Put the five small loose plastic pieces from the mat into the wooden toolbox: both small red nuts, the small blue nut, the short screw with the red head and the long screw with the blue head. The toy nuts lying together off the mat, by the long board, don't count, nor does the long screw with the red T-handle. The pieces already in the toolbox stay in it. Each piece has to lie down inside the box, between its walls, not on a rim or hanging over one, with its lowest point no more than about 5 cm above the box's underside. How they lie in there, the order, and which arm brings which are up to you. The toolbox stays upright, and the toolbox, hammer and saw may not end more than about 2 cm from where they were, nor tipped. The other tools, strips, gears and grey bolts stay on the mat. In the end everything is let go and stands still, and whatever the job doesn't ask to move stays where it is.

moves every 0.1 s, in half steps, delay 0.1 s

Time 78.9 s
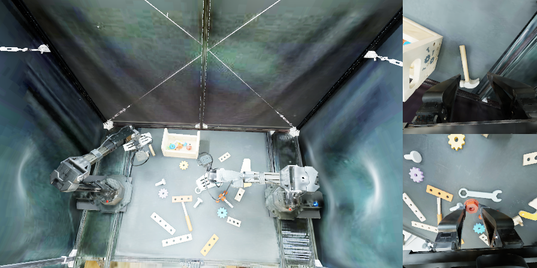C564 R510779319476596515589515543024 L423790370505600508409508460053

R462504551502504504490
R455498567504506506490
R468504550
R466504547502504502490
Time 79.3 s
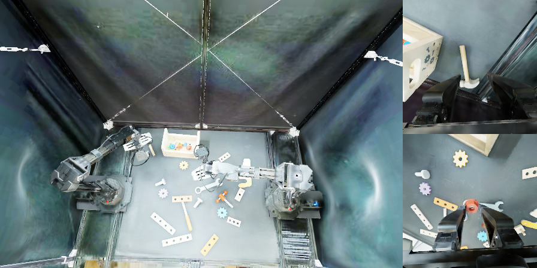C564 R504777328473595517590518540024 L423790370505600508409508460053

R460500551502504504490
R455500565502506506490
R470504548502506504490
R468502548502506504490
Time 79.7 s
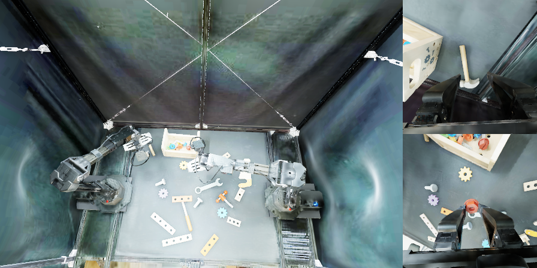C564 R497774337470593519590522537024 L423790370505600508409508460053

R458500551502504506490
R453500564502506506490
R468504548
R468506548500504504490
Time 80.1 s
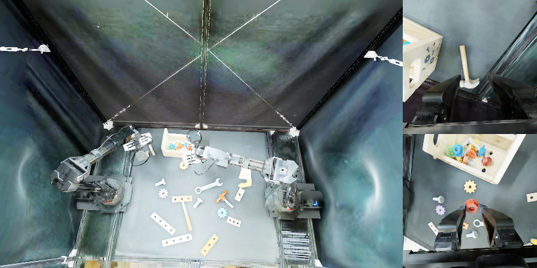C564 R490772346466592521591526533024 L423790370505600508409508460053

R460504553502504506490
R455504567502506506490
R470508550502504504490
R468516550500504504490
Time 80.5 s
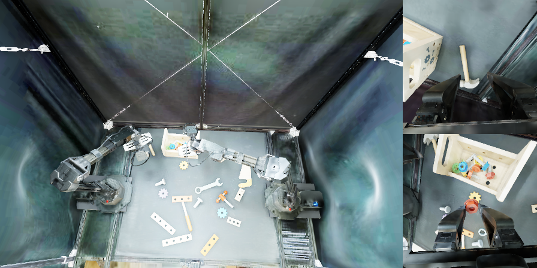C564 R484771356463590523591530530024 L423790370505600508409508460053

R458522553500504506490
R453526564501506508490
R468522548502504504490
R468524548502504506490
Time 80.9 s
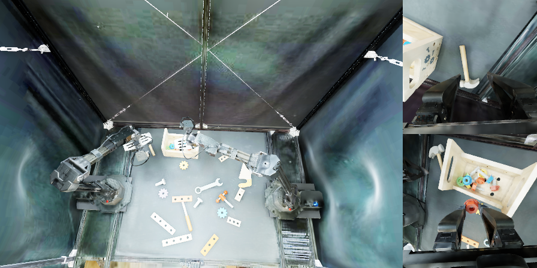C564 R477773365460588524590534527024 L423790370505600508409508460053

R460526553501504508490
R455530561503506510490
R470522548502504506490
R473528538503502508490
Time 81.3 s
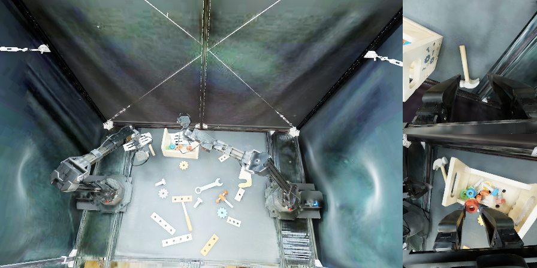C564 R471777374456586526589539524024 L423790370505600508409508460053

R473530532505502510490
R474532530505502512490
R482524523503502508490
R489524515
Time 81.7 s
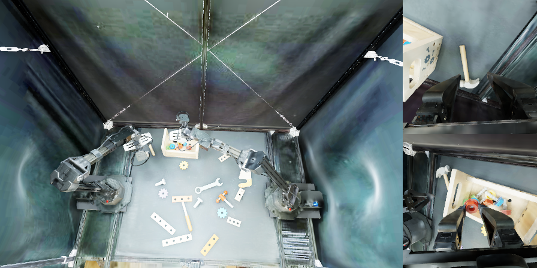C564 R467781379451583528587543523024 L423790370505600508409508460053

R491526511
R491526507
R493522507
R493522507
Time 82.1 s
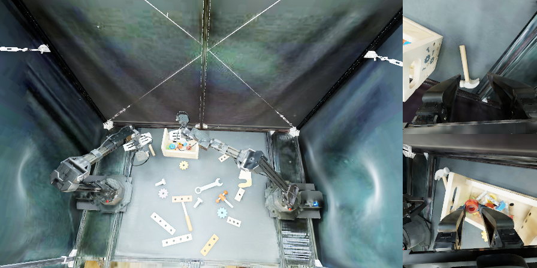C564 R466784381451582529587544522024 L423790370505600508409508460053

R495522508
R496518504
R496514502
R498514502
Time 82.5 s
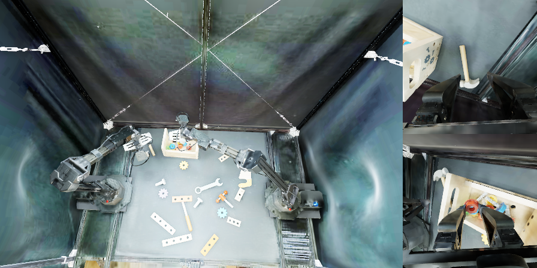C564 R465786382450582529587545522024 L423790370505600508409508460053

R498514502
R500514500
R500512500
R500510500
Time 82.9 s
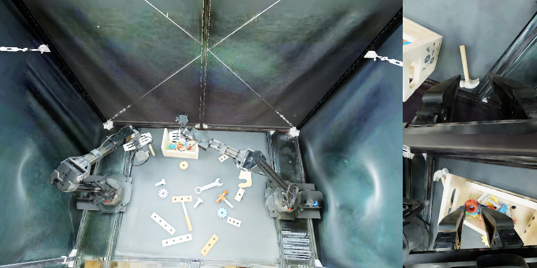C564 R465787382450582529586545522024 L423790370505600508409508460053

R502512500
R500510500
R502512500
R502512500
R502512500
R502512500
R502510500
R502514500
R502514500
R502512500
R502512500
R502514500
R504512498
R502504500
hold
